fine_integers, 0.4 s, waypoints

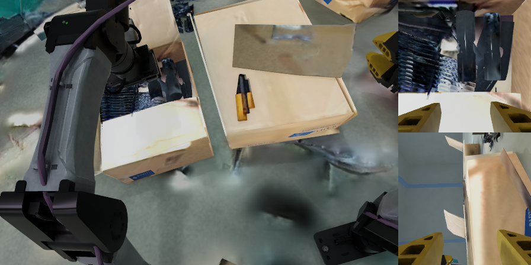R 347 -383 159, 91 40 -4, -2 -5 -100, 46. L 426 121 230, 39 1 -92, 0 -100 -1, 43. Camera 12 -3 720, 44 6 -90, -25 -95 -19
34675,-38282,15873,-14294,8994,-9093,4619,42621,12102,23006,-30720,49,-6209,4251

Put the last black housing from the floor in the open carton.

34689,-38278,15853,-14300,8944,-9088,4632,42460,12102,23639,-30625,-19,-6468,4292
